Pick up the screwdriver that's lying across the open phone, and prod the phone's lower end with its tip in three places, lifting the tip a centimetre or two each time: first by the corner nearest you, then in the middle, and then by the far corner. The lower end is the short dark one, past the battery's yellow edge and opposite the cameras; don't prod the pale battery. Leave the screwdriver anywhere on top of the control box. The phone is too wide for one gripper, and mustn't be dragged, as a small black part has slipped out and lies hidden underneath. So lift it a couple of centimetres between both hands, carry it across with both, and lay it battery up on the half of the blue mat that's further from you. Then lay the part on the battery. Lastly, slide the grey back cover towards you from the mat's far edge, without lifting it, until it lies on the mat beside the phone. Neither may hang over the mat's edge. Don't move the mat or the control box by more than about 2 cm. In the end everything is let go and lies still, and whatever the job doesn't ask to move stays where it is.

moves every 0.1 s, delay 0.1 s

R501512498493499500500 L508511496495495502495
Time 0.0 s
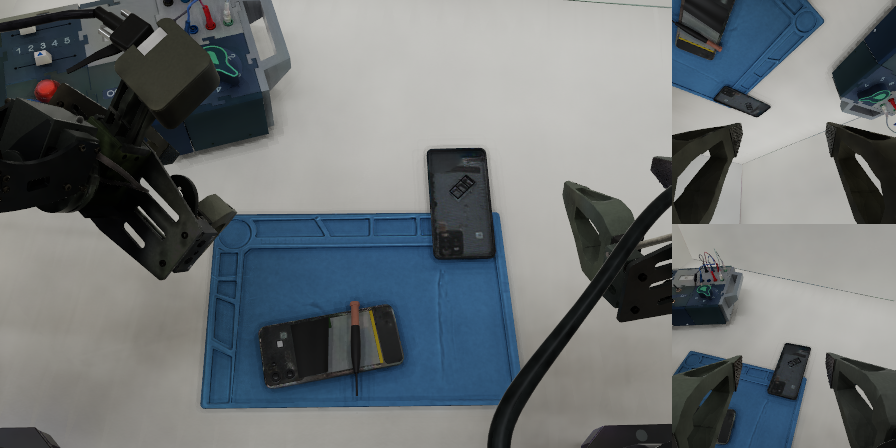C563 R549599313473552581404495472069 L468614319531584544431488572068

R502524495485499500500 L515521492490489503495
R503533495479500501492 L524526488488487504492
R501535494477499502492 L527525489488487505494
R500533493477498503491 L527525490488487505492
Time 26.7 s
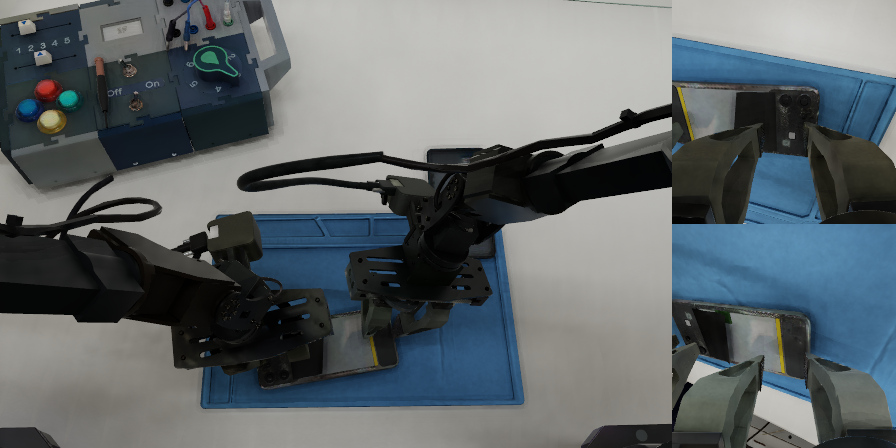C563 R510670305468591473407465491032 L481668297515599504402515489031

R502485533502507501500 L505485537501505499500
R504491539502509501500 L505490544501506498500
R504495530502507500500 L503496532500504499500
R505499525500506500500 L503498528500503499500
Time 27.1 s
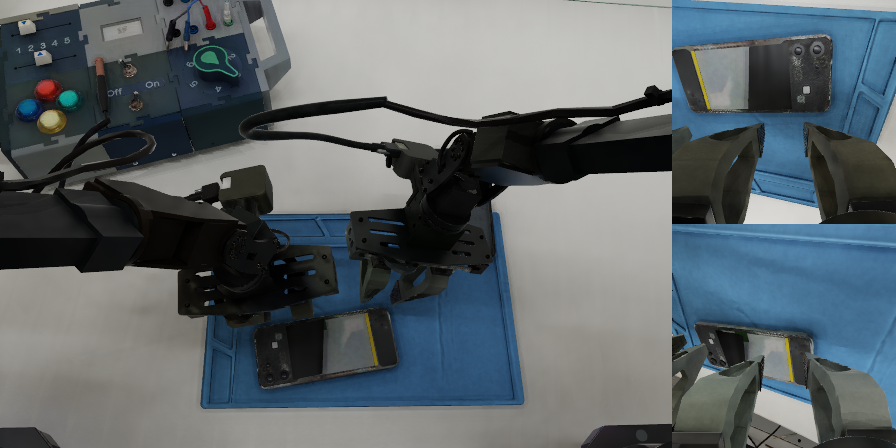C563 R510666315466591477407464497032 L481665310516599504401516496031

R503499524500505500500 L504498526500504499500
R504499524500506500500 L504497528501503499500
R504499520500505500500 L503498523501502499500
R503501517501504500500 L503500518
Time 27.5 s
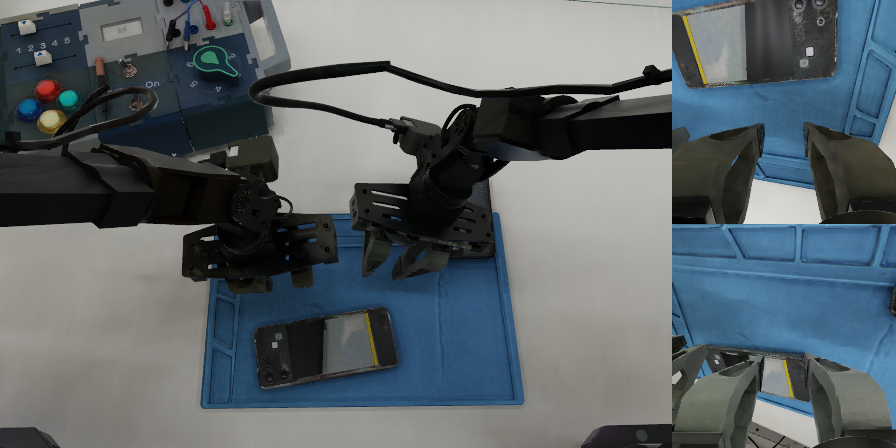C563 R511666322465591478406465502032 L482665317516599503401516500031

R503503515501504500500 L503501516501502499500
R503504513501503500500 L503502514
R503503512501503500500 L502502513
R502503512501503500500 L503501512500501499500
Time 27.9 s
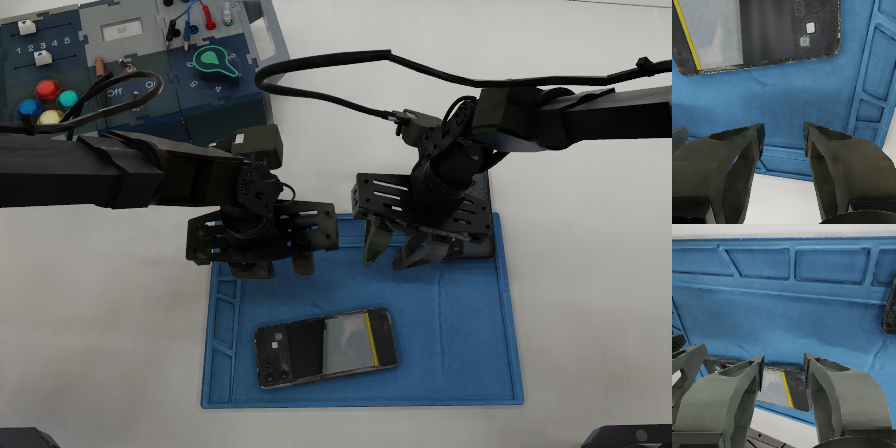C563 R511668324465591479406465503032 L482667321516599503401516503031

R502502512500503500500 L502501512
R502502512501504500500 L502500513
R503501510501503500500 L502499510
R502500507 L502498508
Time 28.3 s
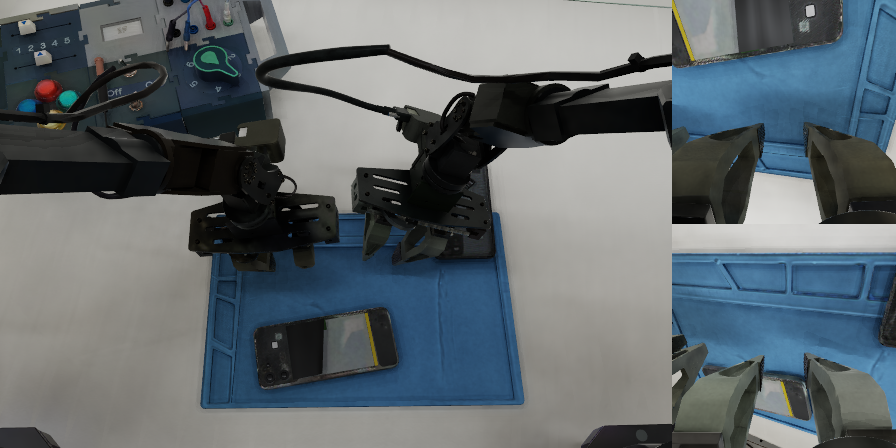C563 R511669326465591479406465505032 L482668323516599502401516503031

R502499506 L502497505
R502498506 L502497505
R502498505 L502497504
R502498506 L502497504
R502498505 L501497503
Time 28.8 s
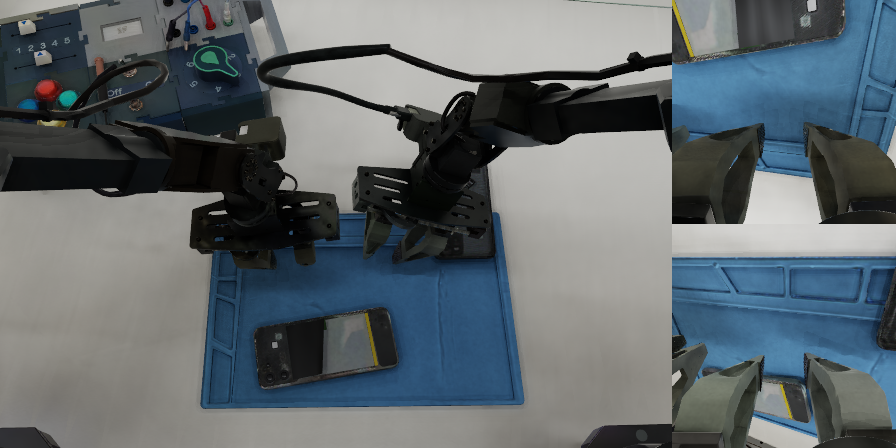C563 R511669327465591480406465506032 L483668324516599502401516503031

R501498503 L500498502
R501499502 L501498502
R500498501 L501498502
R500499501 L501498501
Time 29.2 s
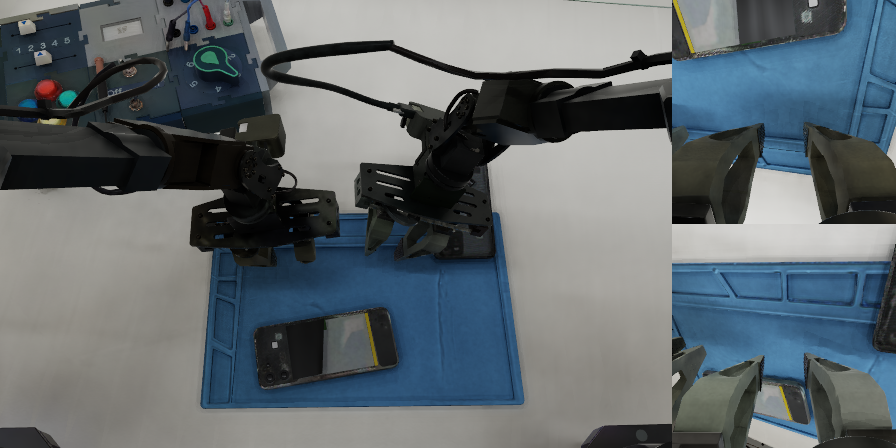C563 R512669328464591480407465506032 L483668324516599502401516503031

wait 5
R500498489500498501500 L496499488501499500500
R501497477500496501500 L491499475501497500500
R503498466499493500500 L487500463500495500500
R502499461499492500500 L486502456499495500500
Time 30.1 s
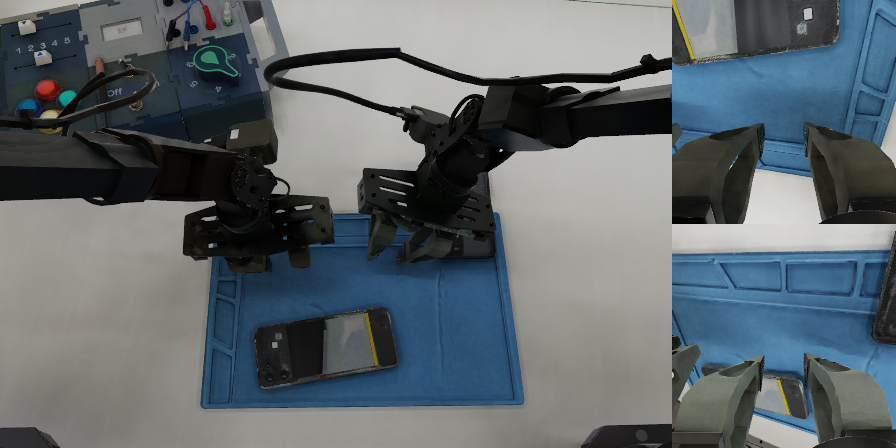C563 R513668323464591480407464503032 L480667319517598505401517500031

R502499458499491500500 L486502455499494501500
R502499459499492500500 L485502456499494501500
R502500470499494499500 L489503469499497501500
R501505475499496499500 L490505472499498501500
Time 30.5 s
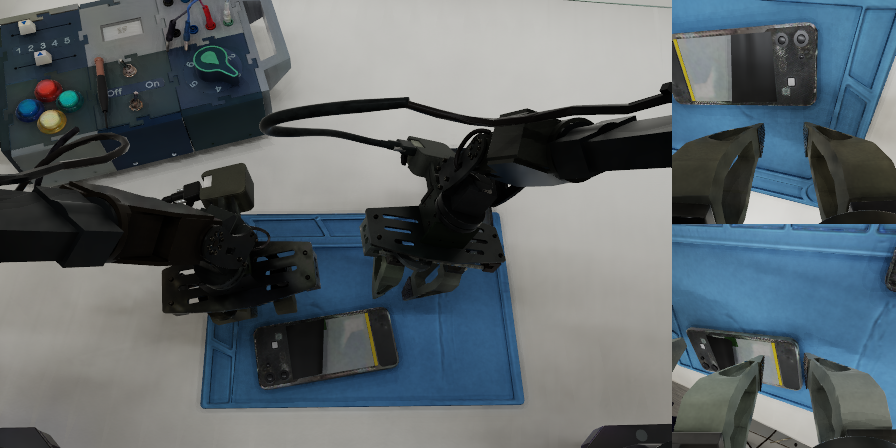C563 R513667313466591478407464496032 L477666306518598506402518494031

R501508476499496499500 L489506473499496501500
R500509477498496500500 L489507472498496501500
R500507482498496500500 L491507478498498502500
R500509487498497499500 L494511485
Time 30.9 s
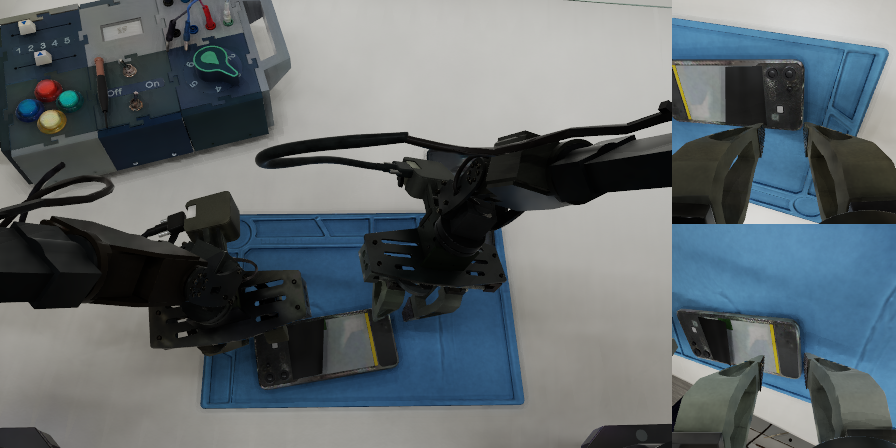C563 R513668308466591477407464493032 L475667300518598507402518489031

R500511490 L496514489
R500513489 L497516490
R500513490 L496517490498500502500
R501511490 L495515490498501502500
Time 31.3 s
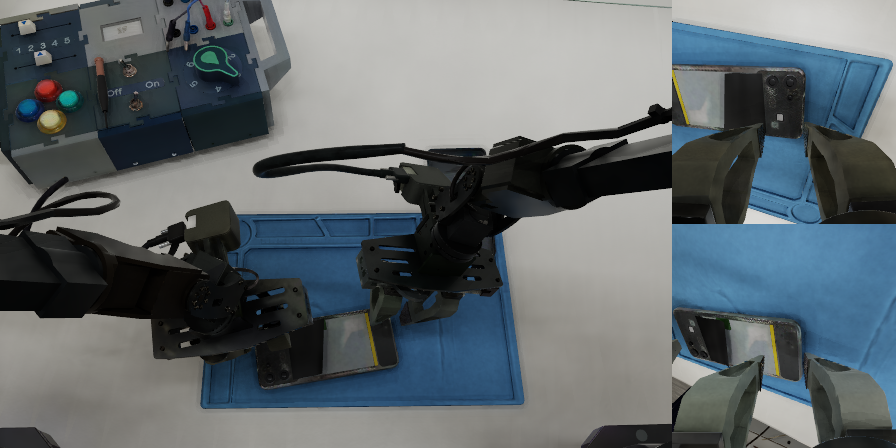C563 R512670308467591477407464492032 L477669299519598508403520489031

R501511490 L494515490498500503500
R500512490 L494516491497500503500
R500513490 L495516491497501503500
R501510491 L494513491498501502500
